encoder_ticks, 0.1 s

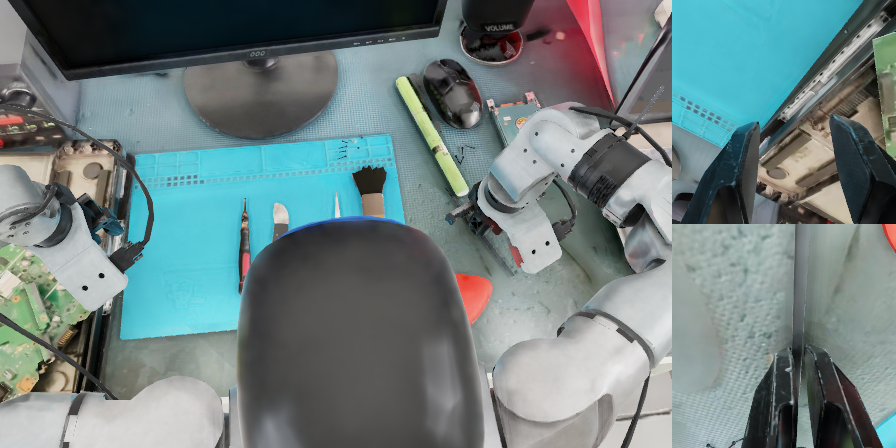R joints -74 -67 67 5 -64 -78 26, 258 -191 12, 6 3 -100, -44 90 0, 5. L joints -87 102 -81 4 4 -55 -64, 245 268 88, 21 -9 -97, -51 84 -19, 36. Camera -27 22 682, 42 -4 -91, -8 -100 0
1209,1283,2811,2108,1323,1165,2342,5,1057,3212,1124,2091,2098,1421,1324,36

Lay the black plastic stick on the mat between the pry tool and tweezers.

1195,1282,2815,2113,1345,1154,2355,0,1057,3212,1124,2091,2098,1421,1324,37
